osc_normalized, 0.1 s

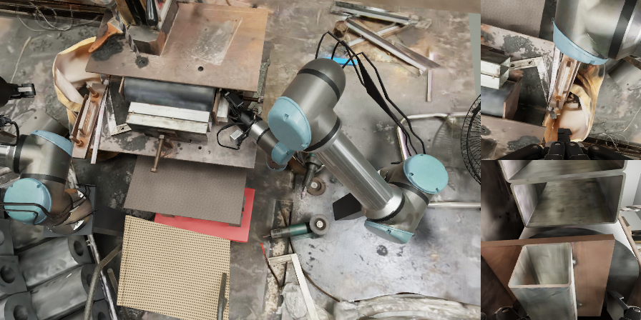R 357 5 74, 78 61 -14, 13 5 99, 88. L 253 493 353, 47 1 -88, -3 100 -1, 0. Camera -186 -29 1035, 31 -1 -95, -7 -100 -1

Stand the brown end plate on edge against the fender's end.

[0.001, 0.003, -0.002, 0.000, 0.000, 0.000, -0.99, 0.000, 0.000, 0.000, 0.000, 0.000, 0.000, 1.00]
